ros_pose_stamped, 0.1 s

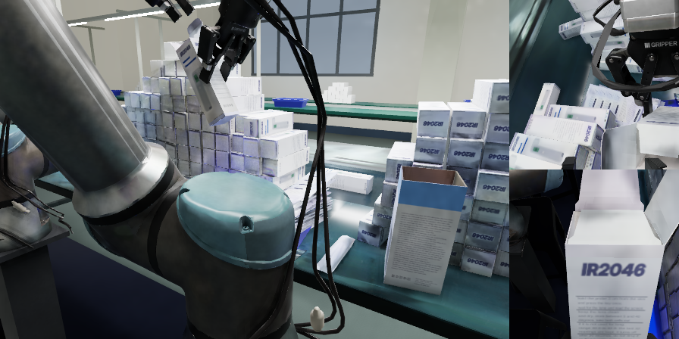R 280 -44 340, 0 50 -87, 100 -1 0, 48. L 302 56 469, 41 -46 -79, -91 -20 -36, 52. Camera -245 -486 347, 80 53 -29, 55 -84 0
right_pose: {position: {x: 0.2803, y: -0.0442, z: 0.3396}, orientation: {x: -0.685, y: -0.680, z: -0.182, w: 0.184}}
right_gripper: {position: 0.0478}
left_pose: {position: {x: 0.3024, y: 0.0563, z: 0.4688}, orientation: {x: 0.705, y: -0.631, z: 0.323, w: 0.034}}
left_gripper: {position: 0.0520}

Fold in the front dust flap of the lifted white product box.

right_pose: {position: {x: 0.2801, y: -0.0443, z: 0.3394}, orientation: {x: -0.685, y: -0.681, z: -0.182, w: 0.184}}
right_gripper: {position: 0.0471}
left_pose: {position: {x: 0.3020, y: 0.0563, z: 0.4707}, orientation: {x: 0.705, y: -0.631, z: 0.323, w: 0.034}}
left_gripper: {position: 0.0796}
